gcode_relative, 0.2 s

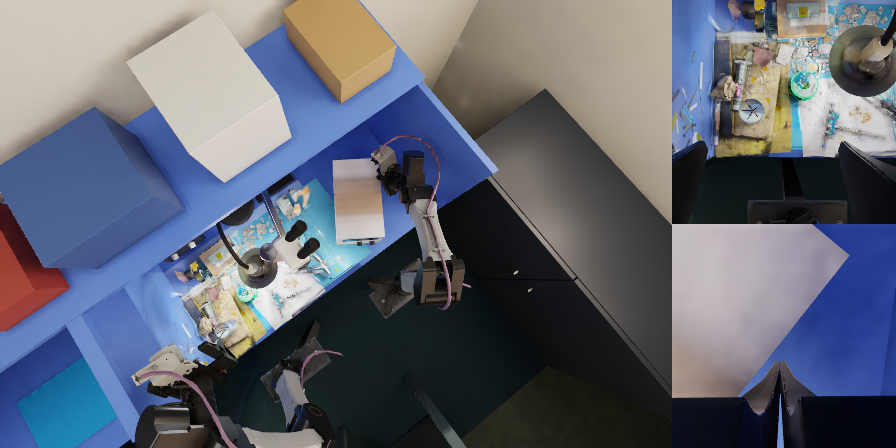R 330 -377 123, 67 7 -74, 10 -100 0, 0. L 206 282 399, 77 -1 -64, 0 -100 1, 87. Camera 167 -63 1139, 13 -10 -99, -59 -81 0

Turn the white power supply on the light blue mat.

T1 G91 G1 X13.0 Y5.1 Z-0.1 A0.2 B0.3 C1.2 S0.0
